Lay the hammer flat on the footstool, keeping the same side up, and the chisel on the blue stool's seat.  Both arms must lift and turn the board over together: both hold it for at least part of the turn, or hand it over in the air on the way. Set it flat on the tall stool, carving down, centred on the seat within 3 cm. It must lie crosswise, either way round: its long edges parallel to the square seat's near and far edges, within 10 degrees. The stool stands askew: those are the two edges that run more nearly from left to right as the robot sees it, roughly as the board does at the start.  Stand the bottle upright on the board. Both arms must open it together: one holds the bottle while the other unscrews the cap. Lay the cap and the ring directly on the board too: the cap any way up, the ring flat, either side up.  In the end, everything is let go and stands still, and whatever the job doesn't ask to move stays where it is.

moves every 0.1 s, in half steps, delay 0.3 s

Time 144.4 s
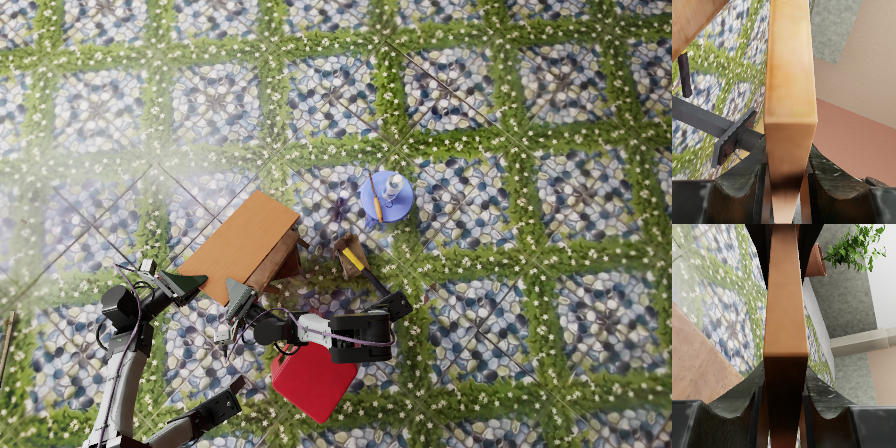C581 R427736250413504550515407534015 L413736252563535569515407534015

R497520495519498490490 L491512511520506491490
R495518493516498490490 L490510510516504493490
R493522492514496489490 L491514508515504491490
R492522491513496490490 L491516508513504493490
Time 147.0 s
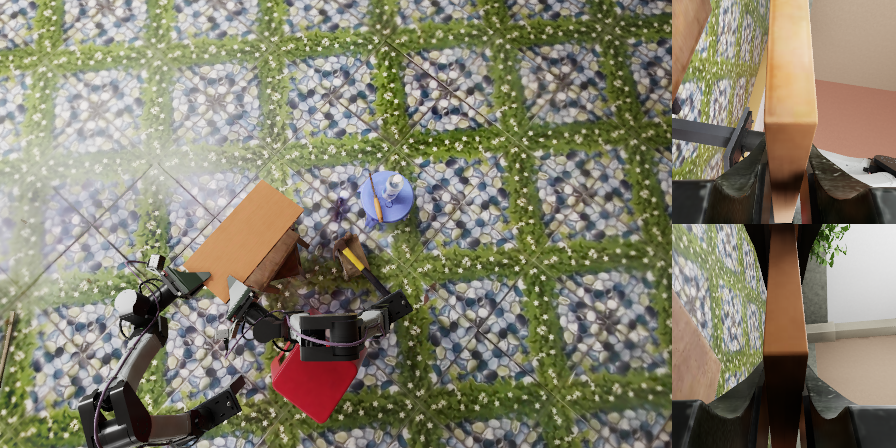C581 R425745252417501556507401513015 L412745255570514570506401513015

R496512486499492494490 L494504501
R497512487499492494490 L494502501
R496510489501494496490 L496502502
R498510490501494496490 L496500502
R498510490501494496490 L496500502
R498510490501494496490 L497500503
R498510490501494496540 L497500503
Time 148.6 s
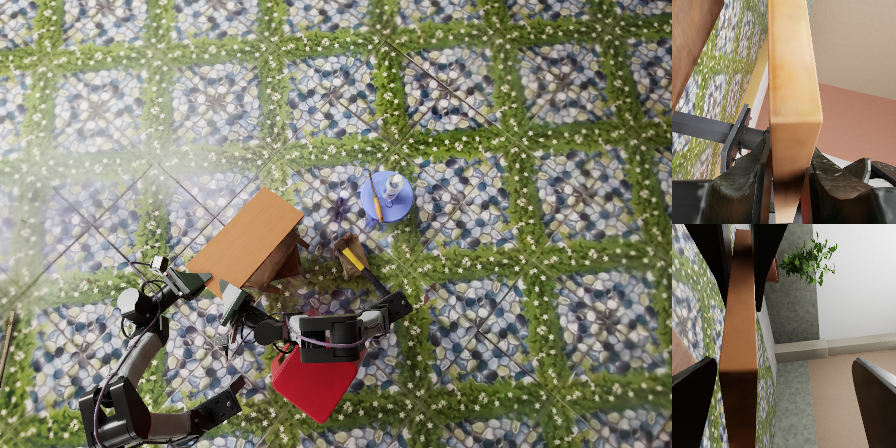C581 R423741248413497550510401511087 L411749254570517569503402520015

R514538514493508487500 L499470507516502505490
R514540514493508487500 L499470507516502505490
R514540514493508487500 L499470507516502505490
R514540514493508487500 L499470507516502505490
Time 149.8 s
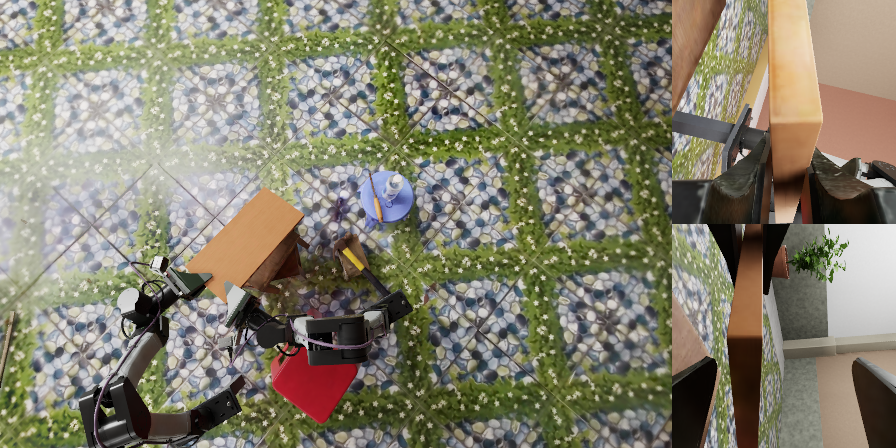C581 R429743246414504551505401516087 L411750254570517569503402520015

R599556539481526479500 L500504497513498503490
R599542549479528488495 L501522493509498502490
R600536558478530492495 L499534492506496499490
R608534567477532494500 L498542490504494498490
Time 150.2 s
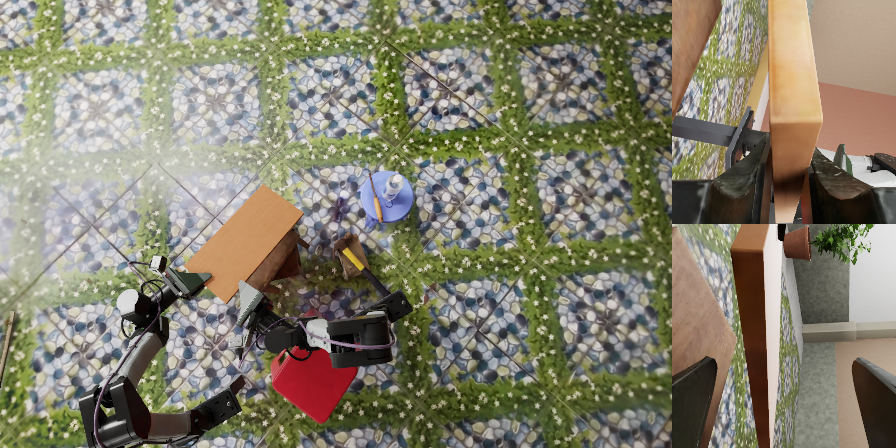C581 R438743247417510555503403523087 L411749254570515570505401516015

R591536559481528492500 L496532492503494500490
R591538556479528494500 L494528495506494499490
R594542556478526492500 L494526498507492501490
R605540562477528494500 L494534495509492502490
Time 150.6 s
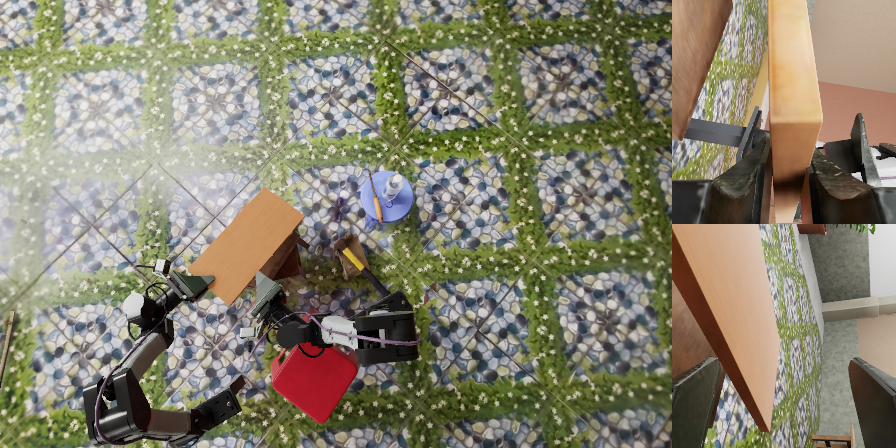C581 R450740254422512561512406533083 L412756252570514570505401515015

R588540551479524494500 L494530495506492499490
R583544544478520492494 L493528497506492499490
R584552545475520490494 L493524499506490499490
R596550553472522493500 L493528499507490501490
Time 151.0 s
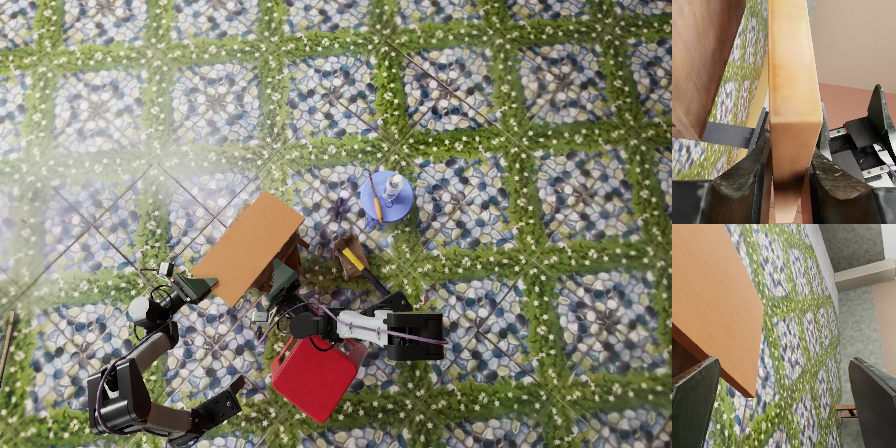C581 R461737262429511569524411538083 L412761250569513571505401513015

R579550539474518491500 L493522499506490499490
R576562536472516490500 L493522499503492500490
R579572539469514488500 L493518502504492501490
R590572548468518492500 L492518504504492501490
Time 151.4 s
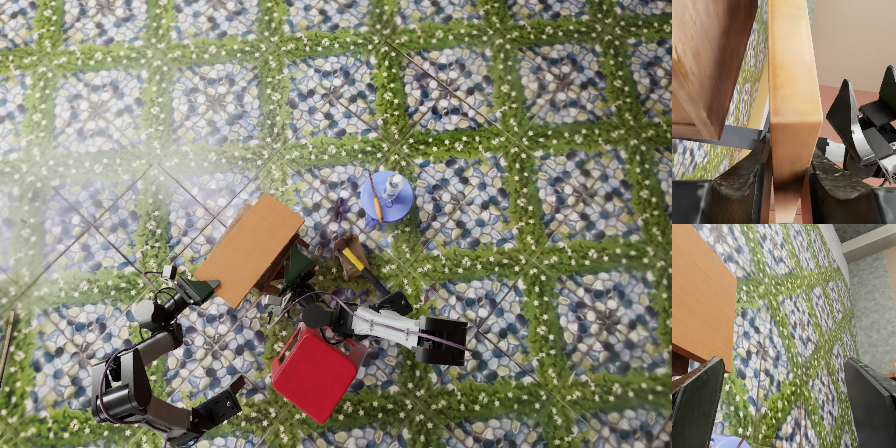C581 R472733270435510575535416542077 L412766249568512572504401512015

R572570532471514492500 L492516504503492500490
R563580528468512492495 L492518504503492500490
R563590533464512494495 L491516505503492500490
R576590546461516497500 L492520507501492498490
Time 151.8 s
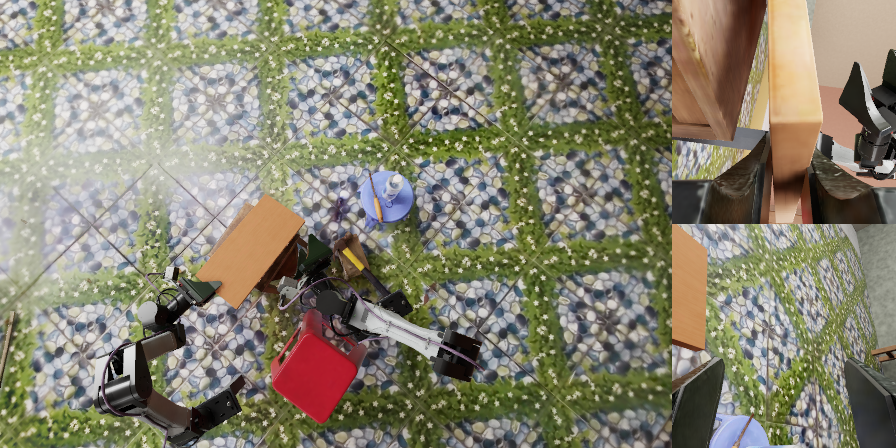C581 R483733278442513580544422544077 L412769249568511572505401511015

R560580531466512498500 L492518507498492499490
R552578524466508501500 L492518507498492499490
R554580529463508504500 L492518507497492500490
R568582540461514507500 L492522507496492499490
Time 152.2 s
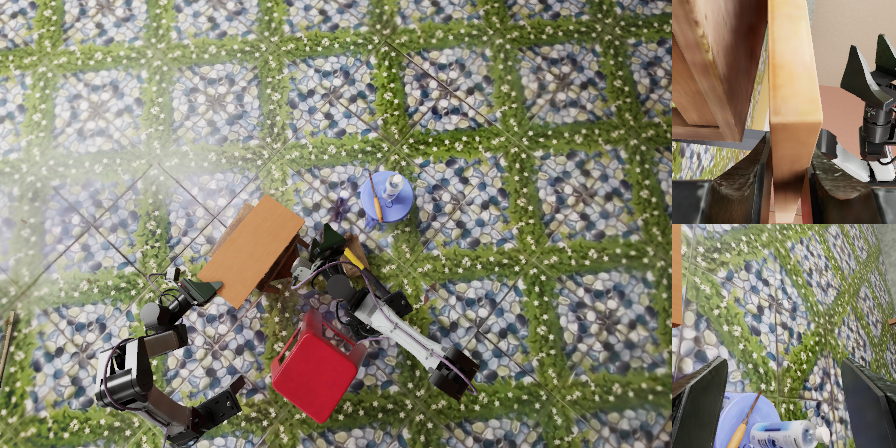C581 R492737286448519583549427547073 L412770249568510573505401509015

R553580527464510507500 L491522508496492499490
R542572524464508509500 L491520508496492499490
R544566531466510513500 L491518508496492499490
R559556545466516516500 L491516508496492499490
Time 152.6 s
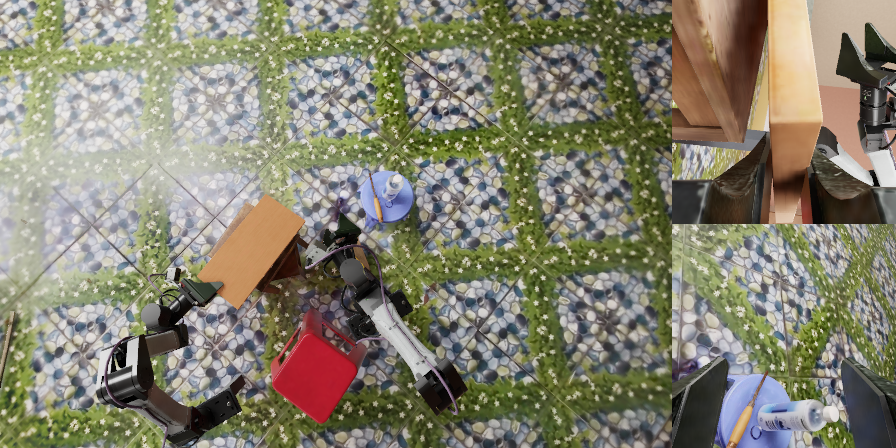C581 R502741293454524585556434549073 L412771249568509573504400508015

R545536537475512515500 L491516508494492501490
R538522539479512519495 L491516508494492501490
R542524544479512519495 L491516508494494501490
R557534554474518520500 L491516508494492501490
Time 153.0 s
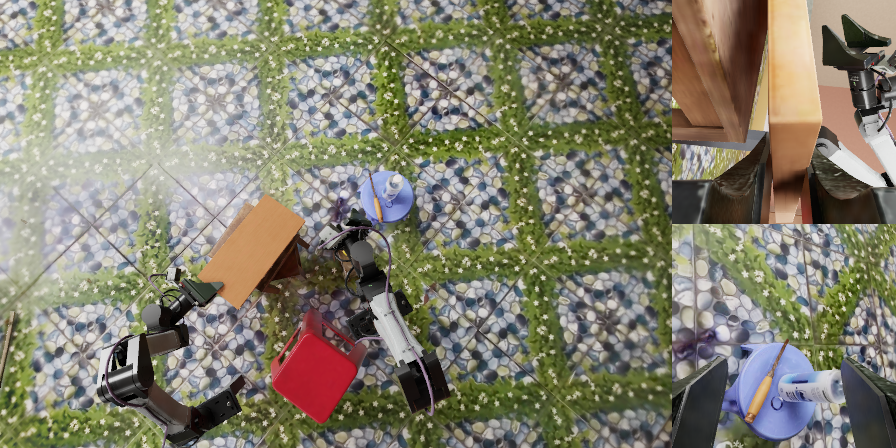C581 R511751299460536584562444554073 L412771248568509573504400508015

R547530541478514518500 L491516508494492501490
R544528538476514520500 L491516508494492501490
R547532541476516520500 L491516508494492501490
R559540551472520521500 L491516508494492501490
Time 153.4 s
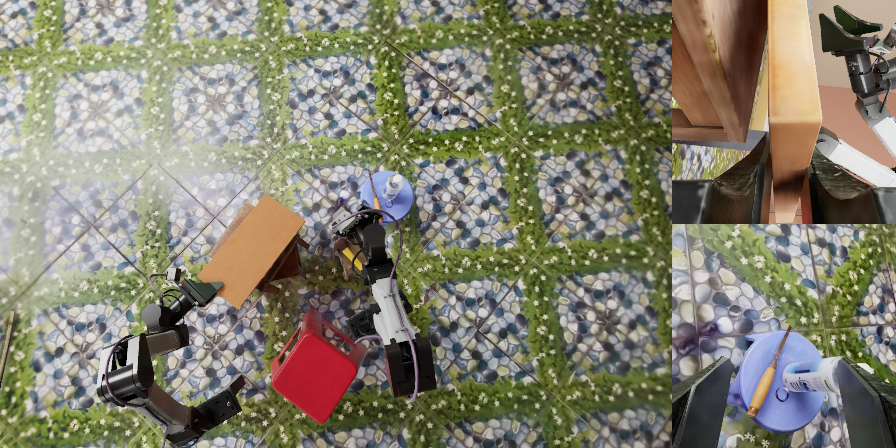C581 R519754307463541584570453553068 L412771248568509573504400508015

R546540535475516518500 L491516508494494501490
R548540533474516520500 L491516508494494501490
R551540536472518521500 L492516507496494499490
R563548543467522522500 L492514507496494499490
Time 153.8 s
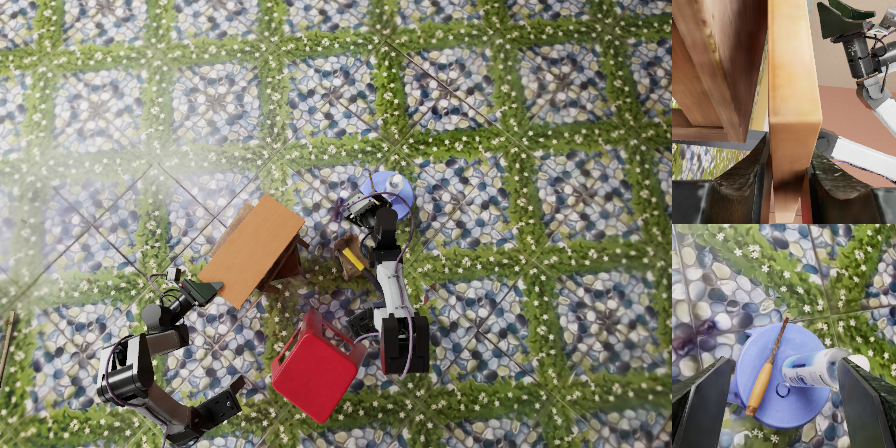C581 R528757317468545583578463550068 L412771248568509573504400508015

R549552525466518519500 L492512507496494499490
R547560518464518519494 L492510507496494499490
R550566518461520523494 L492510507496494499490
R563572528457522524500 L492510507496494499490
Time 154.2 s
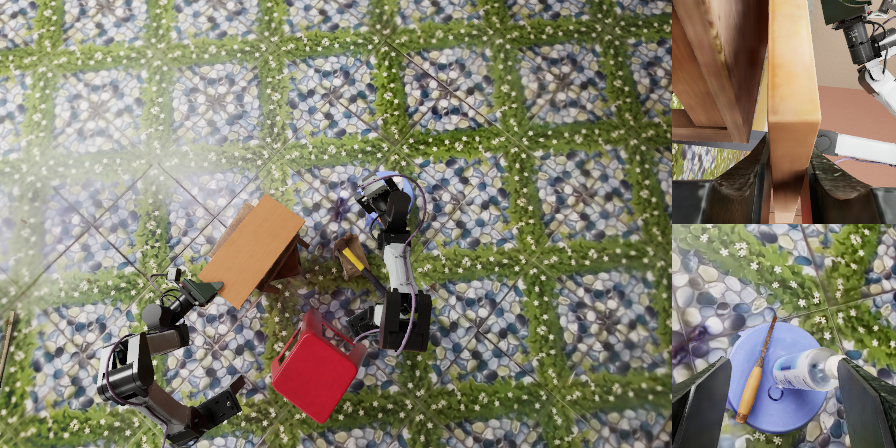C581 R536757327472546584584470545068 L412772249568509573504400508015

R551568513461520523500 L492510507496494499490
R549570509461520523500 L492510507496494499490
R543572507460520524500 L493508505496494499490
R548574513460520524500 L495506506496496499490
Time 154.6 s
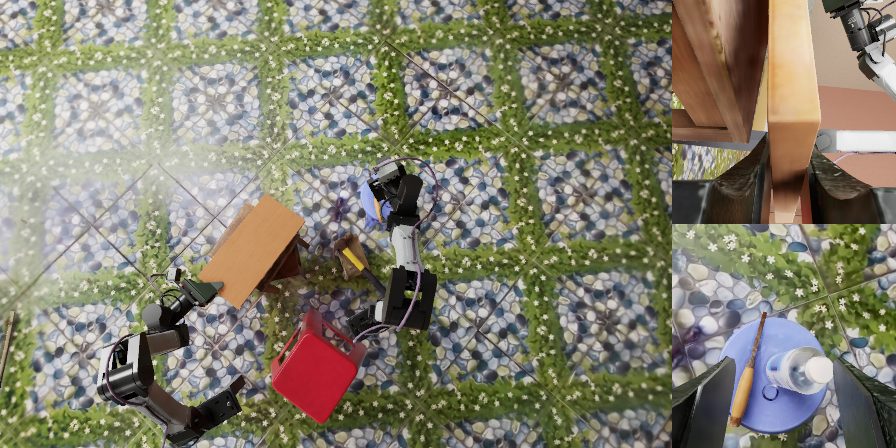C581 R545760336475551582589479540063 L412772249568509573504400508015

R543570501461518523500 L496504505496496499490
R529574487464516519500 L496504505496496499490
R519578480466512519500 L496504505496496499490
R515580479468512518500 L496504505496496499490
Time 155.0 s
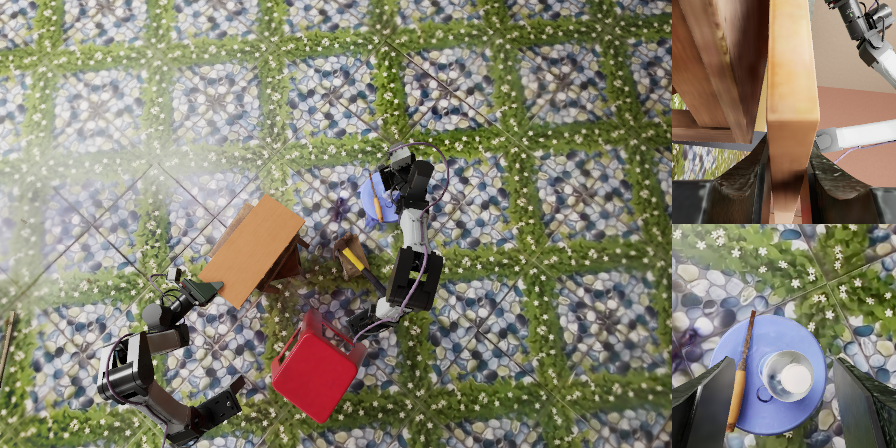C581 R551763342478555580593487535063 L412773249568509573505400508015

R516576477471512517500 L496504505496496499490
R515566476473510514500 L496504505496496499490
R511560473476508514500 L496504505496496499490
R507562472477508512500 L496502505496496499490
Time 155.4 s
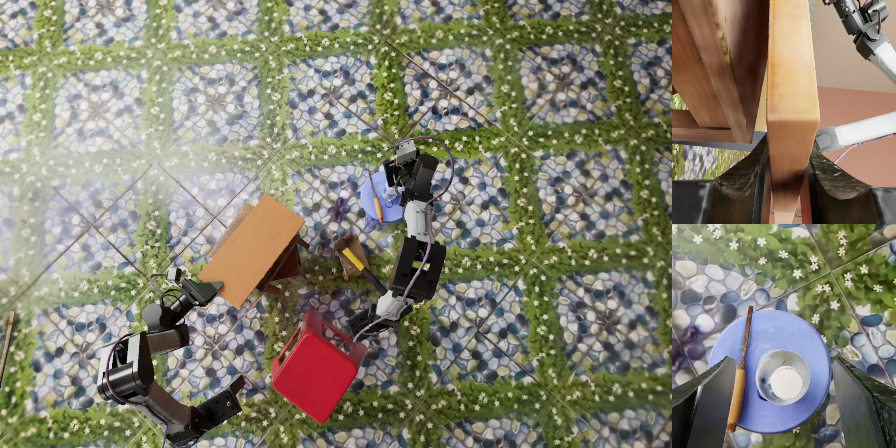C581 R554768345478559578594492533063 L412773249568509573505400508015

R504566470477508512500 L497502503
R504566470478508511500
R506560471480506509500
R504554473481506510500
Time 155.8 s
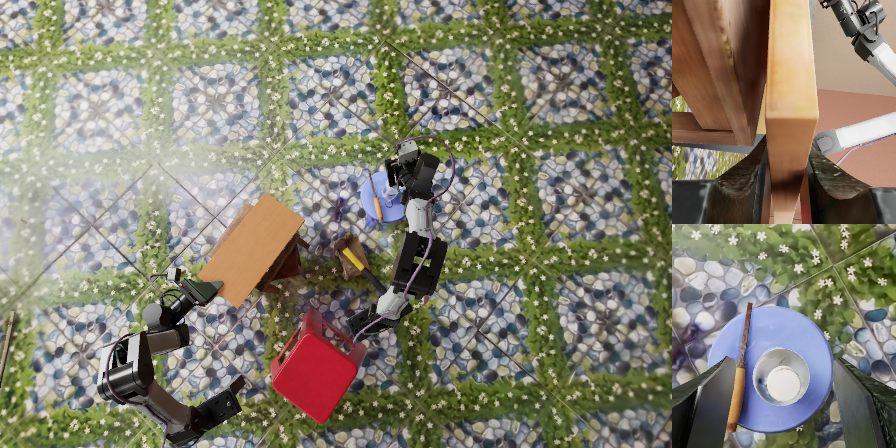C581 R556770345478560577595494532063 L411773249567510574505401509015

R504550473482506509500
R504548473482506509500
R504548473482506509500
R504548473482506509500
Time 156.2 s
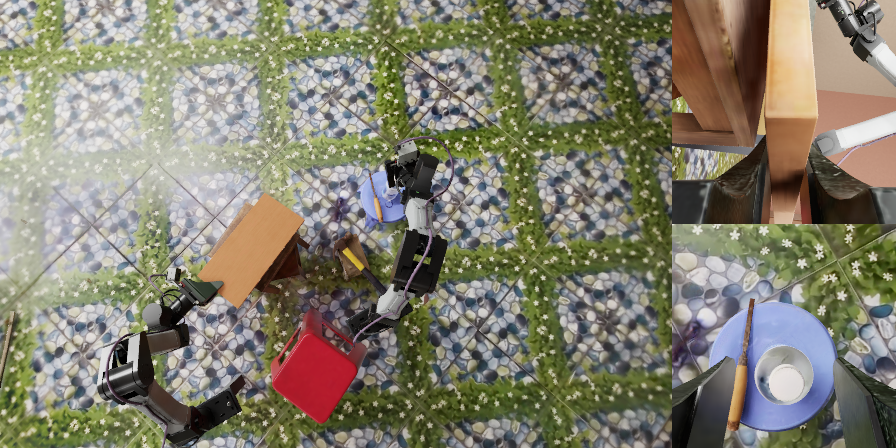C581 R555772345478562576595495531063 L411773249566510574505401509015

R504548473482506509500
R504548473482506509500
R506548471482506509500
R506550471481506510500
R504544473482506509500
R500538474485506509500
R500536474485504509500
R500536474485504509500
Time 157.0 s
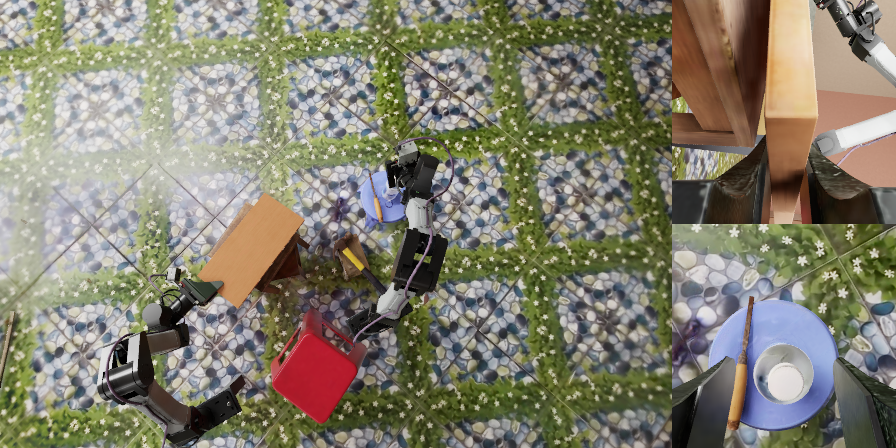C581 R556774345478562575595496531063 L411773249566510574505401509015

R500534474487504507500
R500536474487504507500
R500536474487504507500
R500536474487504507500
R500536474485504506500
R500536474487504507500
R499534476487504507500
R500532477487504507500
R499532476487504507500
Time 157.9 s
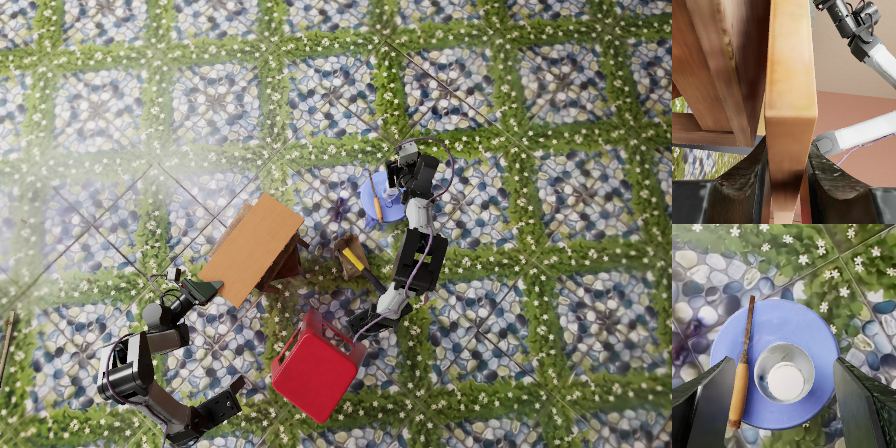C581 R556774345478562575595497531063 L411773249566510574505401509015

R499532476487504507500
R500532477488504506500
R500532477488504506500
R499532476486502504500
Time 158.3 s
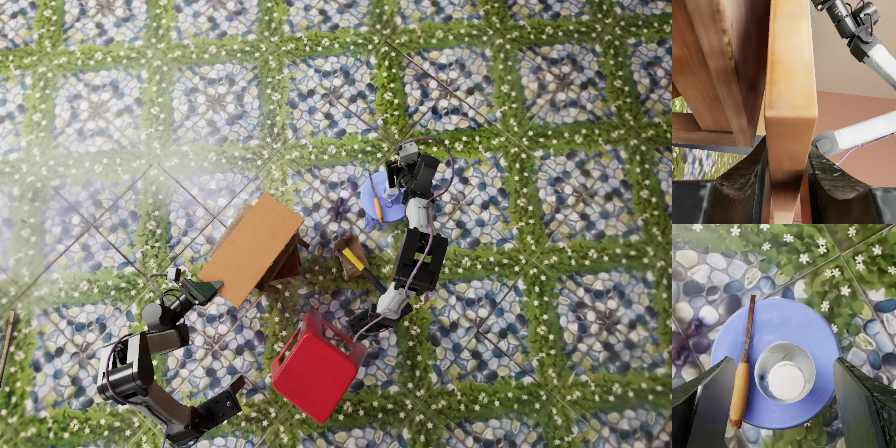C581 R556774344478562575595497530063 L411773249566510574505401510015

R500530477486502504500
R503542474486502504500 L503502497
R504552473486502504500 L507504495500498500490
R507566472488500506500 L509506492500496500490
R507572472489500504500 L513508490500494500490
R506570474489500504500 L514512489500492500490
R502562478493498502500 L514514489500494500490
R501546483 L510514490
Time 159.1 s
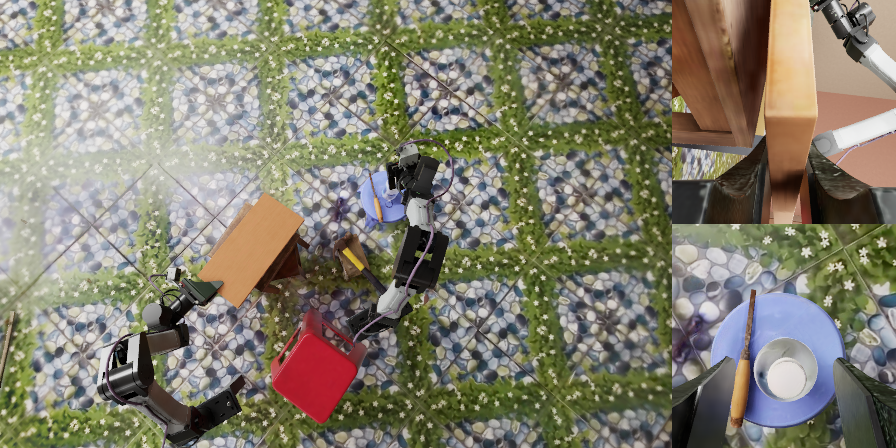C581 R557778343478564574596499529063 L412773249566510574504401510015

R500542484 L508518491500496500514
R500540484 L508520491
R501536483494500501500 L509520489500498503496
R501534480492500501500 L515522484503506505515
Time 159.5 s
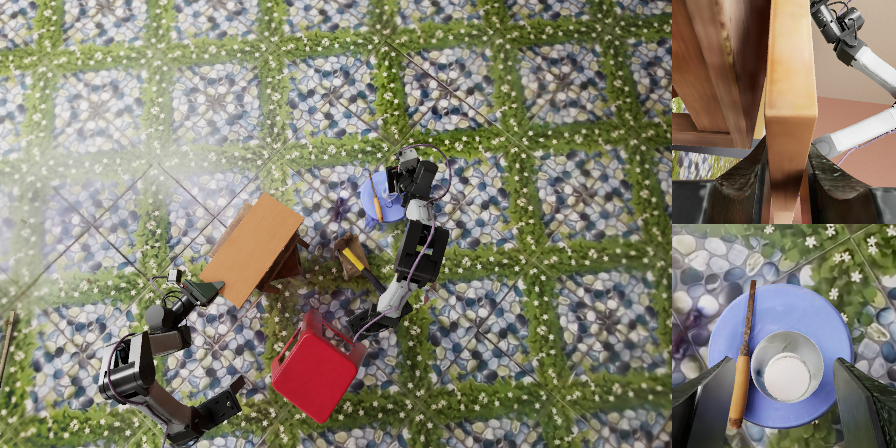C581 R557785342477564573596501529063 L412773249564510576503401511015

R499530479492500501500 L518524481505510507519
R501528480492500501500 L519526480507510508540
R501528480492500501500 L520528478508512509528
R499528479490500502500 L520530478507514511537
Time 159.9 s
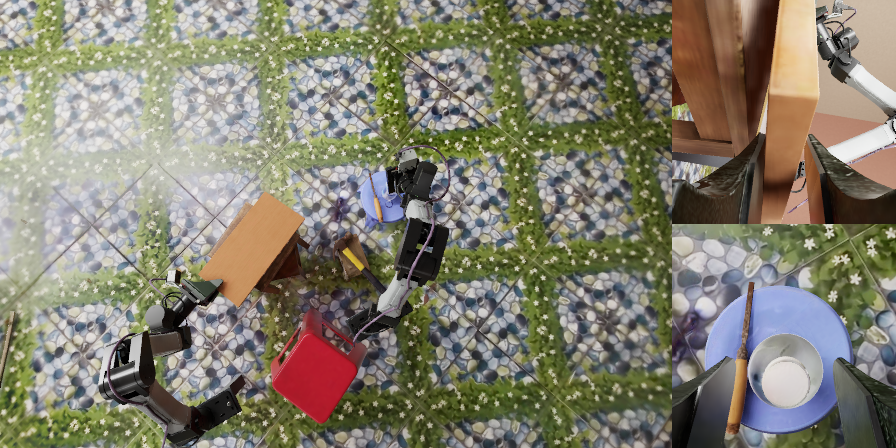C581 R557786343477564574596500530063 L411774250560513579501401515033

R499528479490500502500 L523528478508514509521
R499528479490500502500 L523526478510514510511
R499528479490500502500 L522524479510514510500
R499528479490500502500 L522522479510514510500
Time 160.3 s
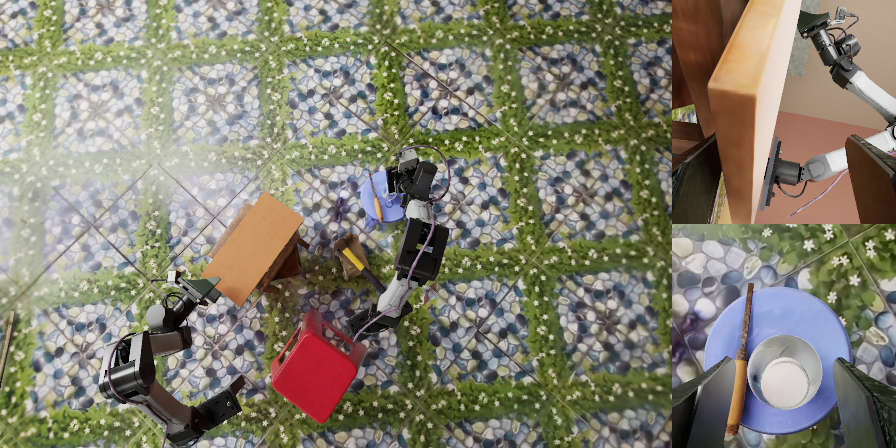C581 R557786343477563574596500530063 L411776251558514580501402517081

R499526479492500501500 L522522479510514510500
R498520483493500502500 L522522479511514512500
R499512489 L522520479511514512500
R499506494 L522520479512514510500
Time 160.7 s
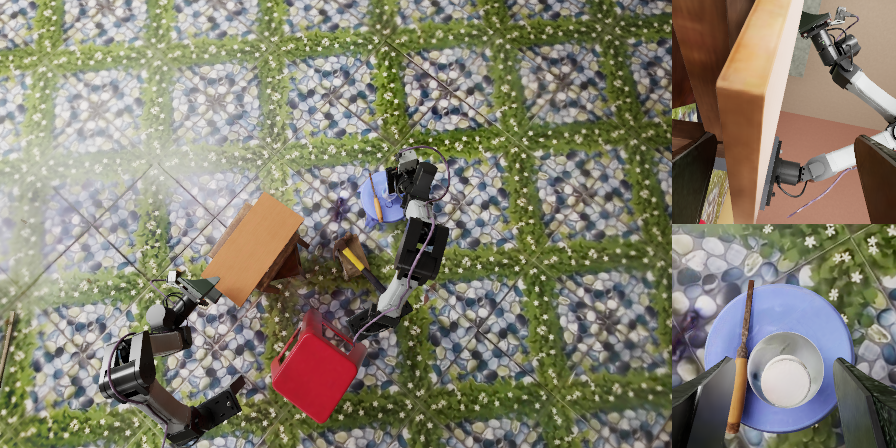C581 R557787342477564573596501529063 L411776251558515580500402518087

R499504494 L522520479511514509500
R499504494 L522520479511514509500
R499504494 L522520479511514509500
R499504494 L522520479511514509500
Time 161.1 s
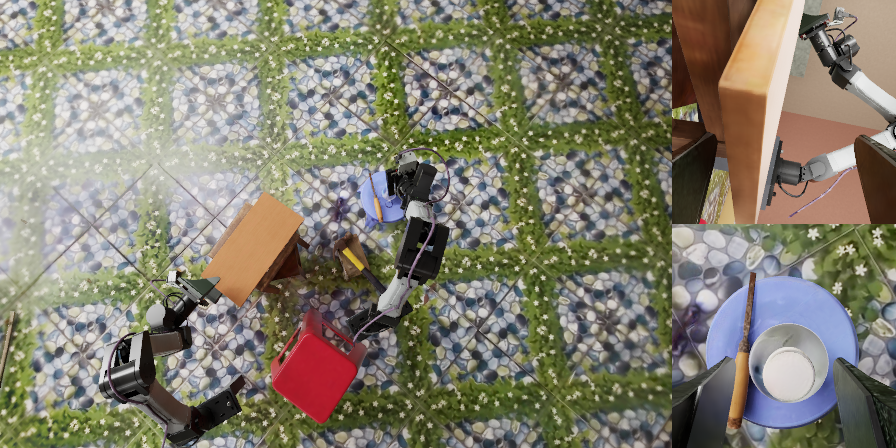C581 R557789341477565572596501529063 L411776250559515580501402518087

R499504494 L522520479511514509500
R499504494 L519514482512514510500
R499504494 L514500486514512509500
R497504495 L513492490512510507500
R497504495 L512492492511508506500
R498504496 L512492492509508505500
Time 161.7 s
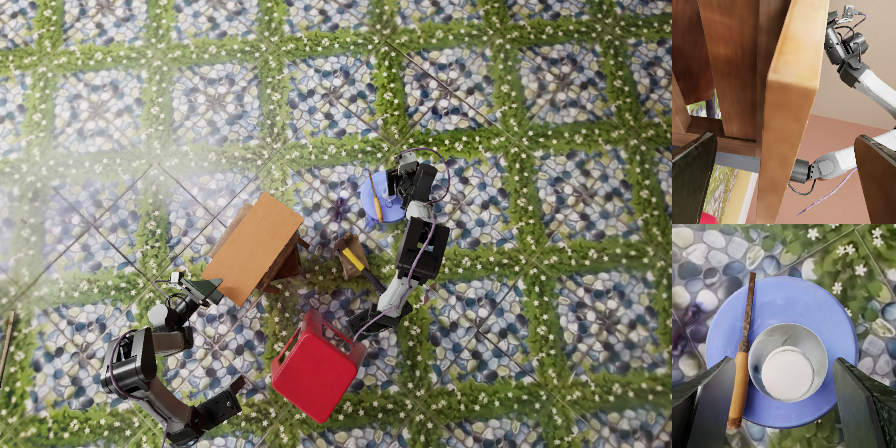C581 R558789341477565572596502529063 L411780249559516579503402518087

R498502496 L512492492509508502500
R497502497 L512492492507508501500
R497502497 L512492492506508502500
R497502497 L510494490506508502500
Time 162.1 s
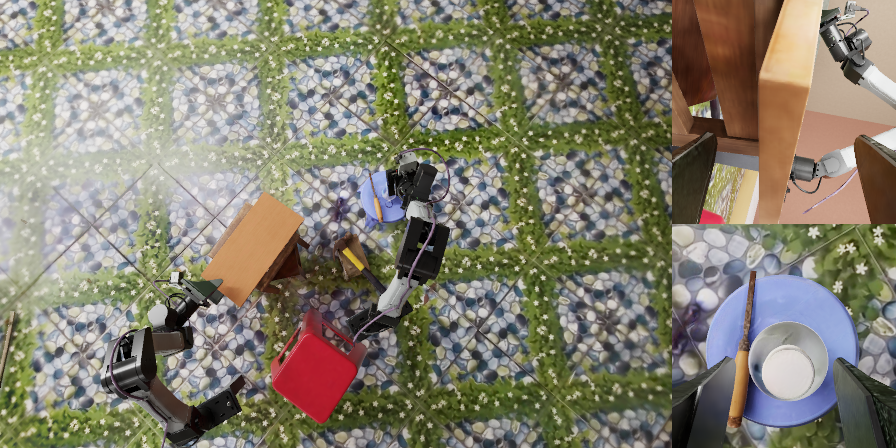C581 R558789341477565572596502529063 L411780249560516579505401517087

L510494490504508501500
R497502497 L510494490504508501500
R497502497 L509494492504506501500
L509494492504506501500
R498502499498500499460 L509494492504506501500
R500500500498500499460 L509494492504506501500
R500500500500500500460 L509494492504506501500
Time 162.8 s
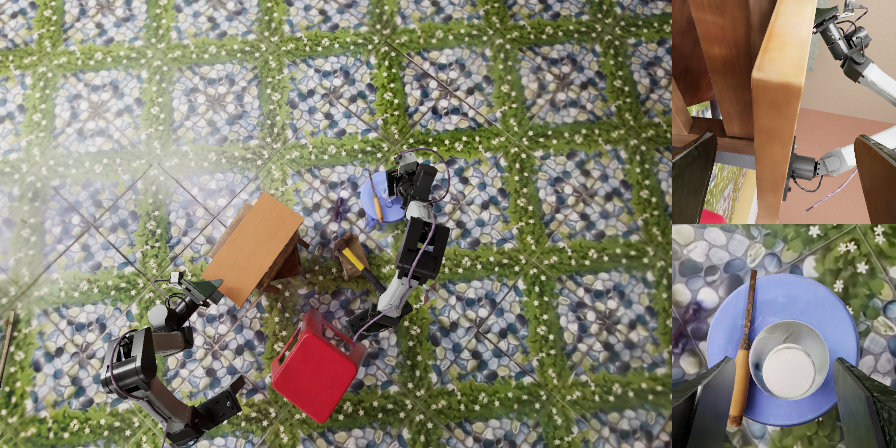C581 R557789340477566572596502529063 L411780249560515579505401516087

R500500500500500500471 L509494492504506501500
R500500500500500500471 L508496493504506501500
R500500500500500500471 L507498495
R501480508503500497490 L495496483
